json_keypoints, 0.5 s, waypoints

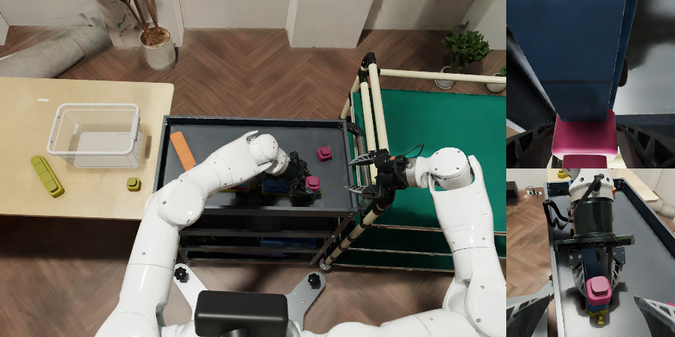R 459 -285 296, 19 77 -61, 98 -21 4, 67. L 498 -197 151, -2 -70 -71, 100 -3 0, 42. Camera 8 -3 1199, 45 0 -89, 4 -100 3
{"right": {"points": [435.7, -376.5, 369.4, 416.4, -275.4, 294.0, 500.9, -293.6, 297.6]}, "left": {"points": [500.0, -112.2, 236.3, 528.4, -197.8, 151.4, 466.9, -195.7, 151.1]}}

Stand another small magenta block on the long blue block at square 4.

{"right": {"points": [435.6, -376.6, 369.3, 416.0, -275.5, 293.9, 501.1, -293.8, 297.6]}, "left": {"points": [499.6, -111.2, 230.6, 507.2, -196.0, 145.5, 487.2, -195.4, 145.4]}}
